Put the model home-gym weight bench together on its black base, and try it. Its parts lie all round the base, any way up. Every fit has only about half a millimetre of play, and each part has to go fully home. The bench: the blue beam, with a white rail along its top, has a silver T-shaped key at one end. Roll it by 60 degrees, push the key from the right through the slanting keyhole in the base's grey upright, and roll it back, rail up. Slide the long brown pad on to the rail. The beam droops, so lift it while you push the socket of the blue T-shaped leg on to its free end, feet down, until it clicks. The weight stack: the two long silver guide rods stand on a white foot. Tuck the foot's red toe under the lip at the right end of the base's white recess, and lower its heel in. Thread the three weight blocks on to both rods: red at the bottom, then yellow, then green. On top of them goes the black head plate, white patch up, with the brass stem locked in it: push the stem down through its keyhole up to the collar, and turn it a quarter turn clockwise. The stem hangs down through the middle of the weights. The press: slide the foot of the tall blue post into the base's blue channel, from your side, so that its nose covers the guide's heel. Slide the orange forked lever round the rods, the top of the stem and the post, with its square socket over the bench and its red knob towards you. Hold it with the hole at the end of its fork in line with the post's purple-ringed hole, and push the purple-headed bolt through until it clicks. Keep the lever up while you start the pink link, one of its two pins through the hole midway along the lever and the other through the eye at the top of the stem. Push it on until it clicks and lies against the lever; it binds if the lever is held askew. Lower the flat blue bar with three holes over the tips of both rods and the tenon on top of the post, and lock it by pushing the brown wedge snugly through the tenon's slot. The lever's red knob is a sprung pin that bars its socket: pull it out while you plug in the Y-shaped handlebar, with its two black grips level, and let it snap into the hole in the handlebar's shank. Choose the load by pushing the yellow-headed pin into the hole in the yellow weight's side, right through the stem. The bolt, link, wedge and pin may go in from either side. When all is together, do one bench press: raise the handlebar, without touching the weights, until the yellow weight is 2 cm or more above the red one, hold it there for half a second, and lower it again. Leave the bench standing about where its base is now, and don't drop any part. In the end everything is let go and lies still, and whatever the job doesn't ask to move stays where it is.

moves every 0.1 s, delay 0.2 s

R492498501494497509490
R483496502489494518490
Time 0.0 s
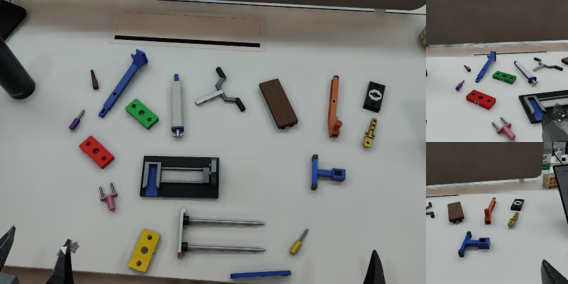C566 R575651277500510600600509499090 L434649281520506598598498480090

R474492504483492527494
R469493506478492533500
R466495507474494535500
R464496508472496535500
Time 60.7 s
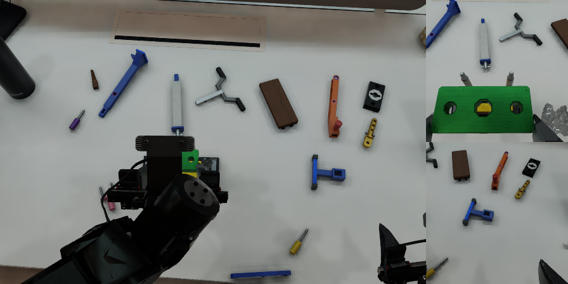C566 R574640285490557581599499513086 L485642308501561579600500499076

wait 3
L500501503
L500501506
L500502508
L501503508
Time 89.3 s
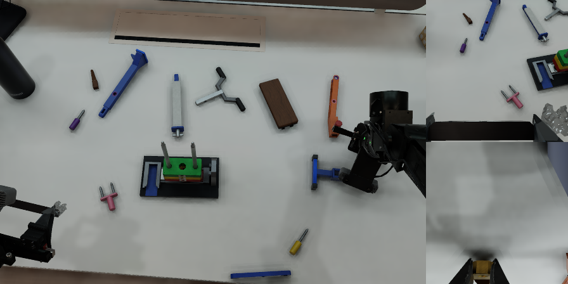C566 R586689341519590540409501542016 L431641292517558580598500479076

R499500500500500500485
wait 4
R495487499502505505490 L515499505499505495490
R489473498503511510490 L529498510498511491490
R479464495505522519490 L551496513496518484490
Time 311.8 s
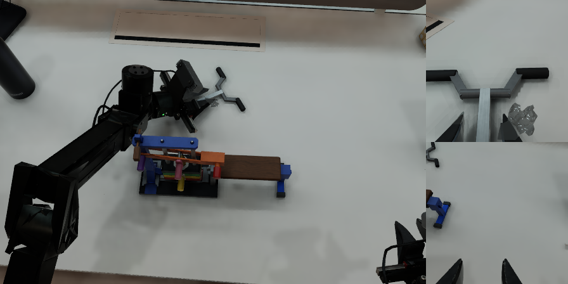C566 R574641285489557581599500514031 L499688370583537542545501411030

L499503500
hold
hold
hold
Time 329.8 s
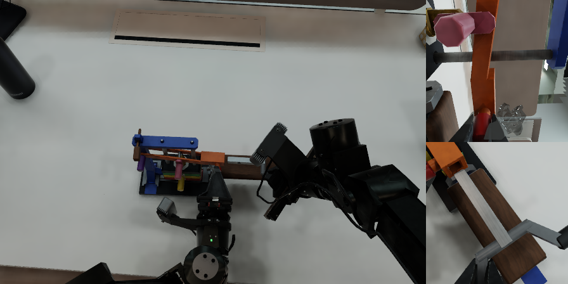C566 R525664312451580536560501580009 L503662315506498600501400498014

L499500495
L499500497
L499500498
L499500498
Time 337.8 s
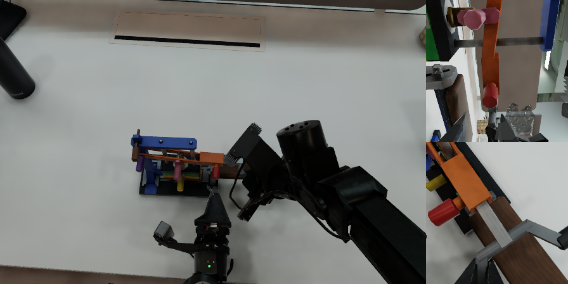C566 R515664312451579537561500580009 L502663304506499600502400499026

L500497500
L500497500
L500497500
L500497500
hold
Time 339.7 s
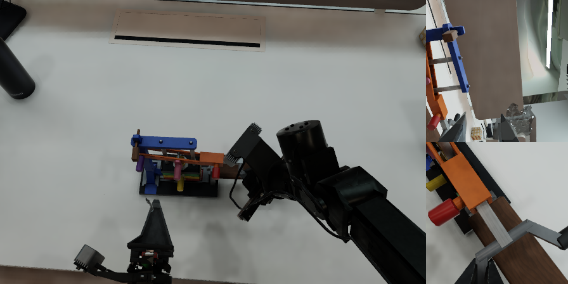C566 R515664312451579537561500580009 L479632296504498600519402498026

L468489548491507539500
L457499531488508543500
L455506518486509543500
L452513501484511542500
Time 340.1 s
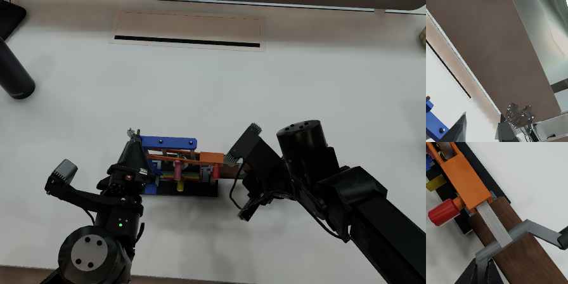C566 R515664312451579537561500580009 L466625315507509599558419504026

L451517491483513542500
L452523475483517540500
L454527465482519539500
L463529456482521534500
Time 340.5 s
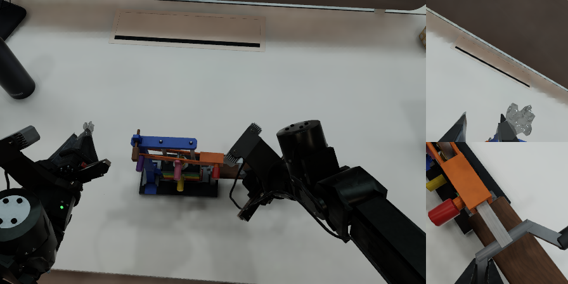C566 R515664312451579537561500580009 L446629313510532594591459504026

L471531451482521529500
L482526457487518521500
L490521465490515515500
L497513482494509507500
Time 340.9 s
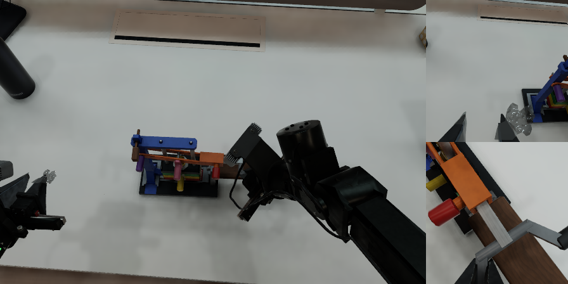C566 R515664312451579537561500580009 L432637296514552584599494487026

L501507494497504503500
L502503500
L500503501
L499503501
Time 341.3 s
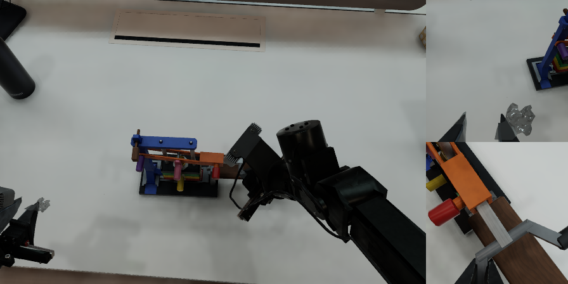C566 R515664312451579537561500580009 L431640291517557580598501479026

L500502501
hold
hold
hold
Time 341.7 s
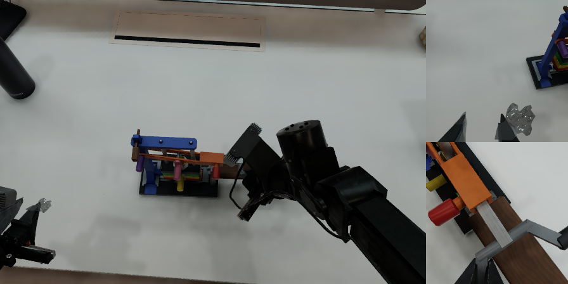C566 R515664312451579537561500580009 L431640291517558580598501479026

hold
L504506510502501502474
L508513520503502505474
L516522532507502510487
L522528539510502514500
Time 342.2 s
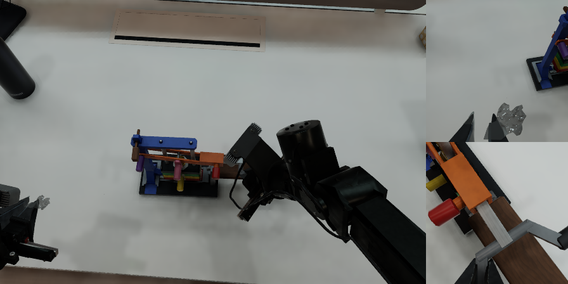C566 R515664312451579537561500580009 L433643294517557580597503478000

L532530539515502515500
L539530536518502515500
L545530528519501514500
L547529521520500512500
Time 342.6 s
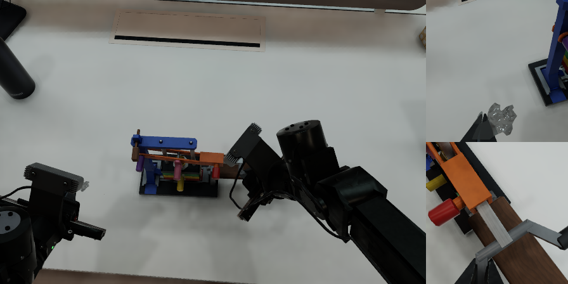C566 R515664312451579537561500580009 L446660307512551585593524473000

L544527514519499509500
L540525510518498506500
L526514515514497503500
L514504520511497501500
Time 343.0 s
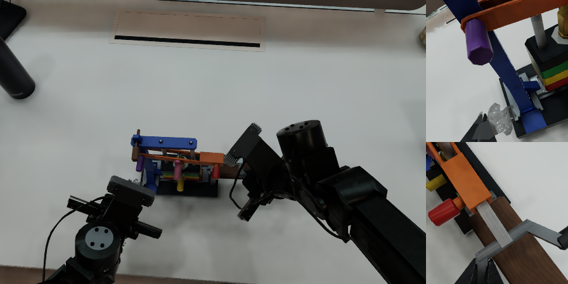C566 R515664312451579537561500580009 L464675312508535593588542477000

L505496515507498500500
L501498505503499500500
L498497502
L498498501
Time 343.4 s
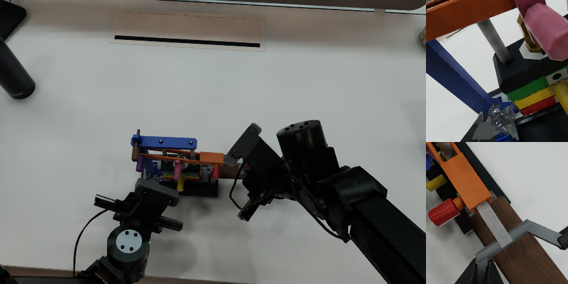C566 R515664312451579537561500580009 L469677316506527596588544482000

hold
hold
hold
L499499503
L499500506
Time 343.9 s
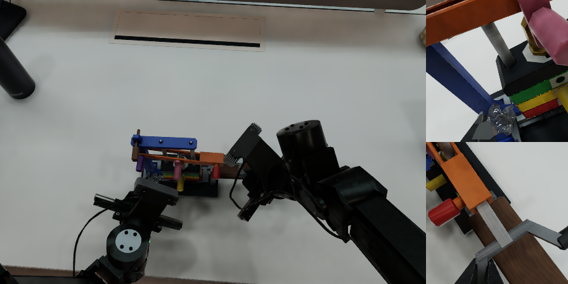C566 R515664312451579537561500580009 L468677317506527596588544482000

L500501506
L501502506
L501501506
L501501506
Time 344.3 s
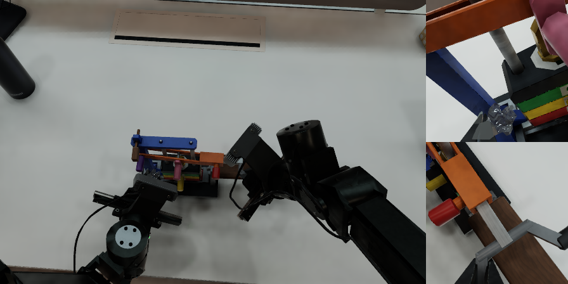C566 R515664312451579537561500580009 L468676319505526596588544484000

L501502506
L500500500
L500500500
hold
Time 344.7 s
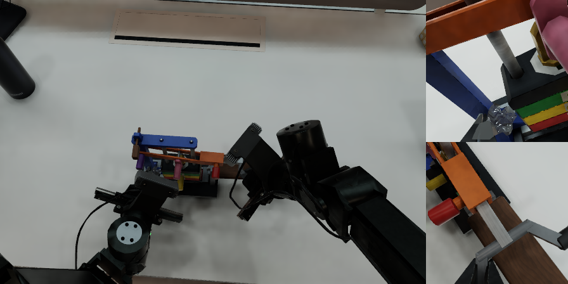C566 R515664312451579537561500579009 L468677320505526596588545483000

hold
hold
L500501495
L500501490
L500500489
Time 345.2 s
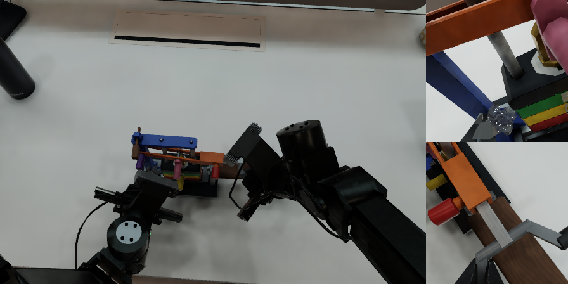C566 R515664312451579537561500579009 L468677320505526596588545483000

L500498493
L499498494
L500498493
L500499492
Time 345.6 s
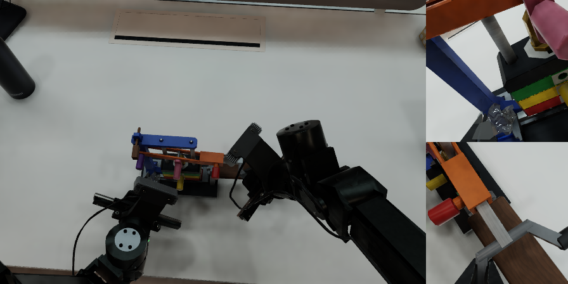C566 R515664312451579537561500580009 L468677317505527596587546482000

L500499492
L500498493
L500497496
L500498499
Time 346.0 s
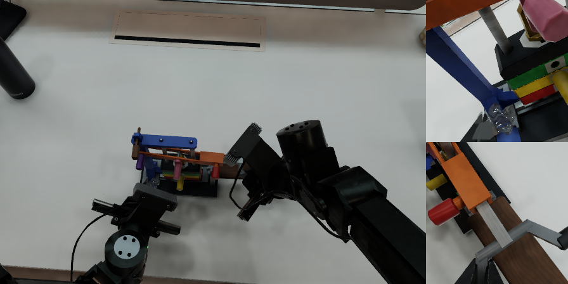C566 R515664312451579537561500580009 L468678314506527596587546482000

hold
hold
hold
hold
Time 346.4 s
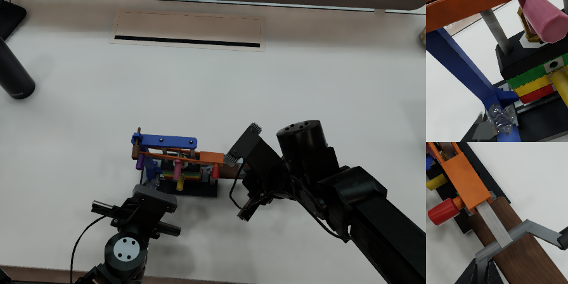C566 R515664312451579537561500580009 L468677314505527596587545483000

hold
R501490500500500494492
R502480499500500488492
R502475499500501484492
R501474499500501483492
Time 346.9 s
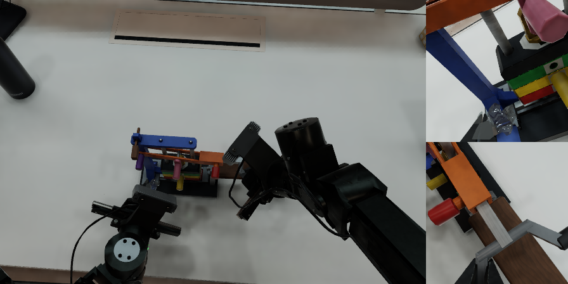C566 R515661312456582536560497580009 L468677313505526596588545483000

R500473500500500483492
R499473499500500483492
R497474499500500484492
R496475499500501484492
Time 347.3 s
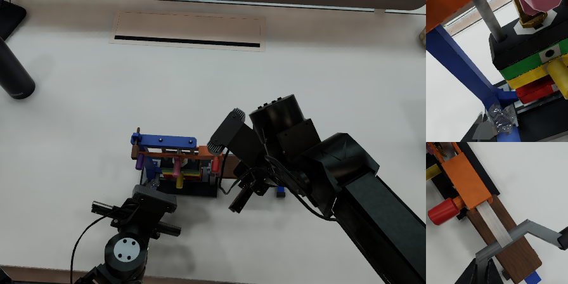C566 R514651312475590535558485580009 L468677313505526596588545483000

R498484499501501490492
R500494499501501496492
hold
hold
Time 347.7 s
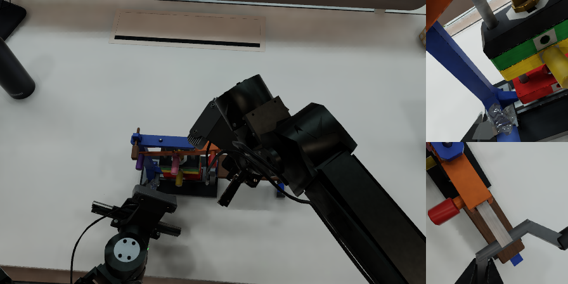C566 R513644312487593535555477580009 L468677313505526596588545483000

hold
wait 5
R503508501500500505492
R505517501501500511492
R504522502501499515492
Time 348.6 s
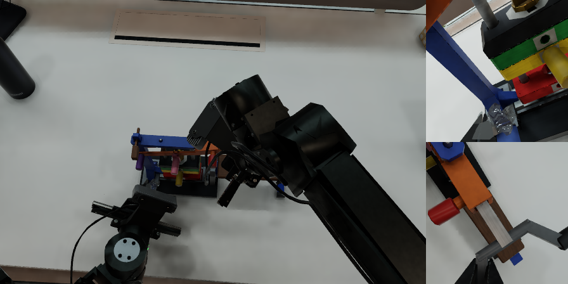C566 R513645312487593535556478580009 L468677313505526596588545483000

R503522503501499516492
R502521503501499516492
R501518502501499514492
R500512502502500510492
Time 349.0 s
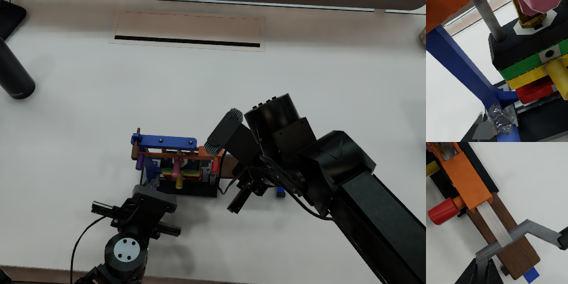C566 R515655312469588535560489580009 L468677313505526596588545483000

R500510502502500509492
R500509502501500508492
R500508501500500507492
R500506501501500506492
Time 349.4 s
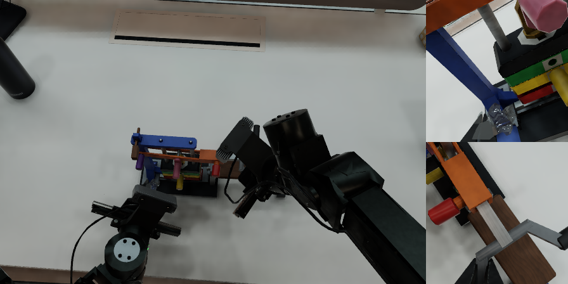C566 R515660312459584537560495579009 L468677313505526596588545483000

R500504501501500505492
R500504501500500505492
R500506501500500506492
R500506500500500506492
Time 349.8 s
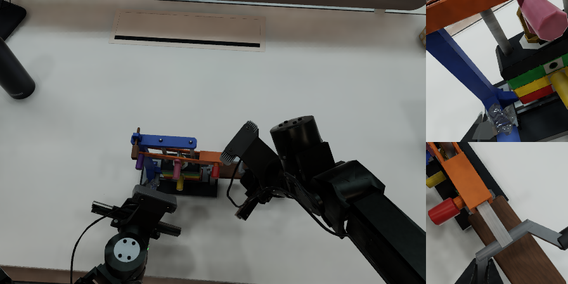C566 R515662312455581537561497580009 L468677313505526596588545483000

R500504500500500504492
hold
hold
hold
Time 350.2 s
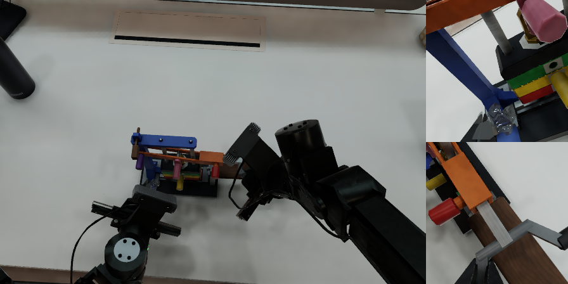C566 R514664312452579538561499579009 L468677313505526596588545483000

hold
hold
hold
R500500500
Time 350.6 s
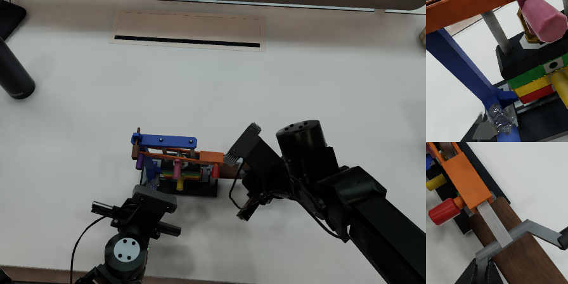C566 R514664312451579537561500579009 L468677313505526596588545483000

R499499500
R499499500501500500514
R499499500501500500514
R499500501500500499511
R501501501
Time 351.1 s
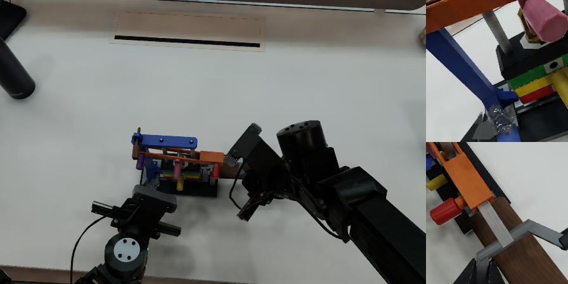C566 R514663312450578537560500580020 L468677313505526596588545483000

R502502501
R502503501
R502502501
R507494497
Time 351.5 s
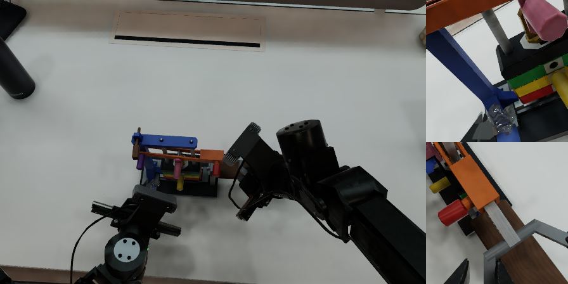C566 R514663312450578537560501580022 L468677313505526596588545483000

R512486493
R516480490
R519481490
R515491493
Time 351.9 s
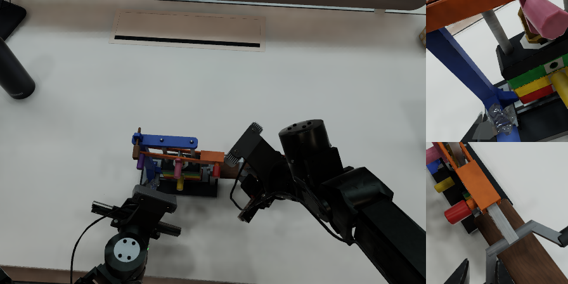C566 R515658310449577538560500580022 L468677313505526596588545483000

R509499496
R506503498
R506503498
R506503499
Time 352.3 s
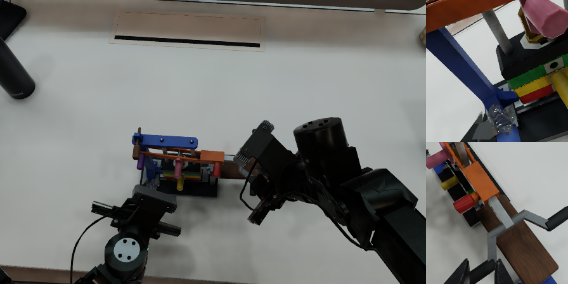C566 R518655309450578538560500580022 L468677313505526596588545483000

R506503499
R505503499
R504502500
R503502500
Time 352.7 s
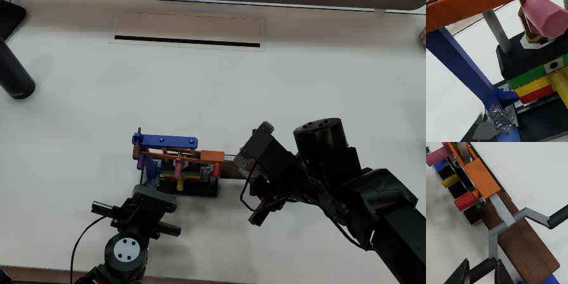C566 R518656308450578537560500580022 L468677313505526596588545483000

R502501500
hold
hold
hold
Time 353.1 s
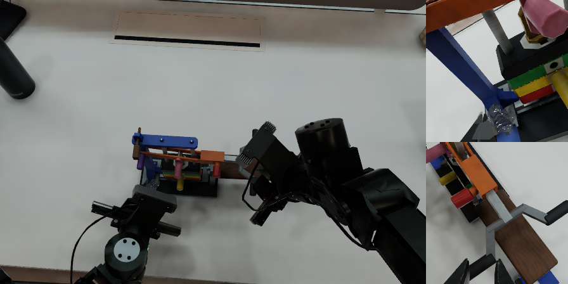C566 R519656309451579537561500579022 L468677313505526596588545483000

hold
R509491498501502501500 L492491503498500499500
R518483496502505501500 L485481507495500498500
R536474493503511502500 L471471506491500495500
R548473491504516503500 L463468502487501493500
R559475486505522505500 L456466491485501491500
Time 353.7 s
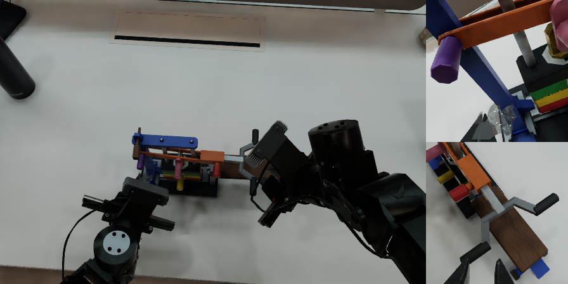C566 R526650307452577543565498576022 L462669316505530595589541482000

R562478483506524506500 L455468482483502490500
R563484479507526506500 L457472469482501488500
R563487476508527506500 L461473460481500486500
R558494474509527506500 L470478454483500486500
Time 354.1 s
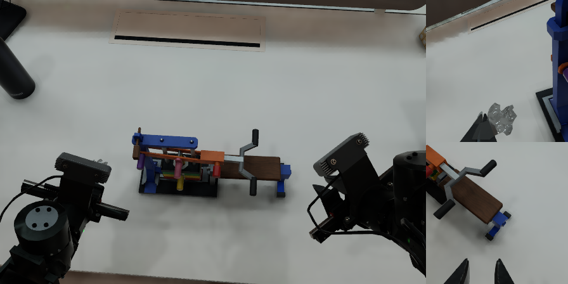C566 R550641299464570562585497553022 L443652311509542590595525479000

R552498474510527507500 L477480452485500486500
R540502480508522506500 L487487460488500488500
R530502485507517505500 L493490468491500490500
R515501494504509503500 L499498482494501494500
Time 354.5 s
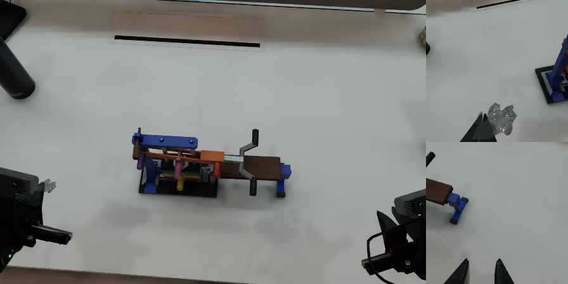C566 R570640287484560578598499521022 L431641296514554583598506479000

R505499500502504501500 L502500493496501498500
R501498503 L503501498
R500499503
R500499503
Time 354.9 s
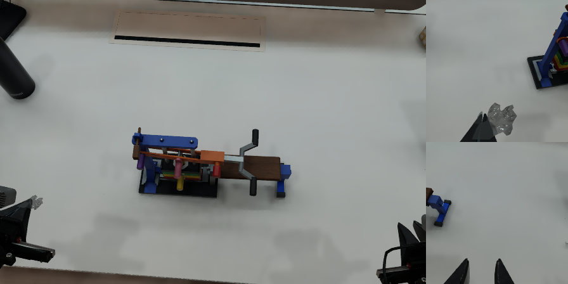C566 R574641285489558581599500514022 L431641292517557580598501479000

R500498503
R500499502
hold
hold
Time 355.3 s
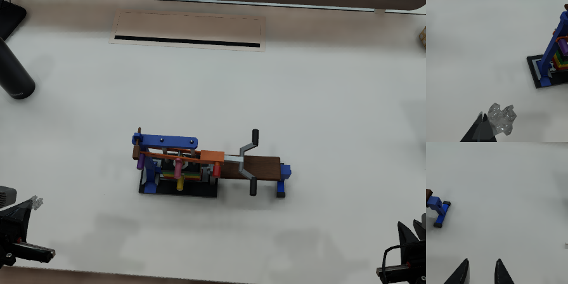C566 R574641285489557581599500513022 L431640291517558580598501479000

hold
hold
R500500500500499500540 L500500500500500499540
R500500500500500500540 L500500500500500499540
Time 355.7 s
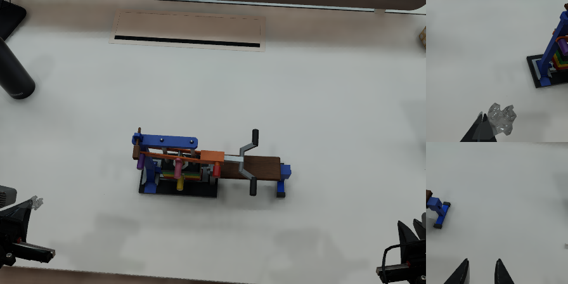C566 R574641285489557581599500513022 L431641291517558580598501479000

R500500500500500500540 L500500500500501500540
R500499500500500500535 L500500501500500500540
R500499500500499500523 L500500500500500500540
R500500500500500500509 L499500500501500500530
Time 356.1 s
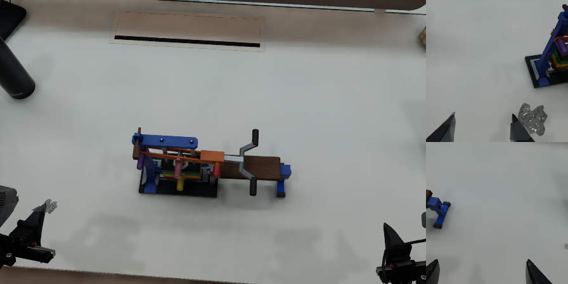C566 R574641285489557581599500513081 L431641291518558580598500479059

L499500500501500500514
hold
hold
hold
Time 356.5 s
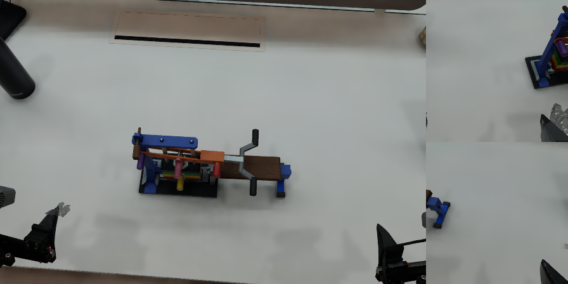C566 R574641285489557581599500513089 L431640291518557580598500479089

hold
hold
hold
hold
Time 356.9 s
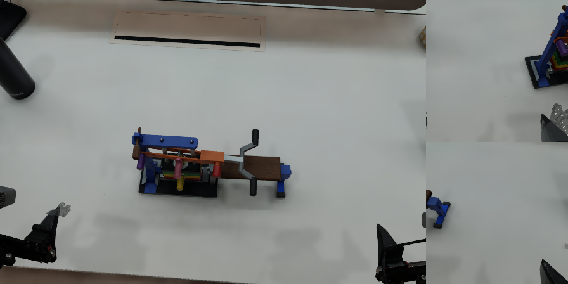C566 R574641285489557581599500513089 L431641291518557580598499478089

hold
hold
hold
hold
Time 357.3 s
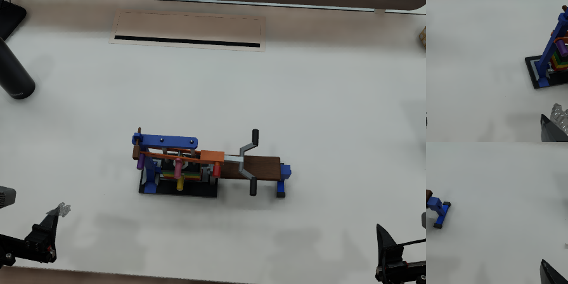C566 R574641285489557581599500513089 L431641291518557580598499479089

hold
hold
hold
hold
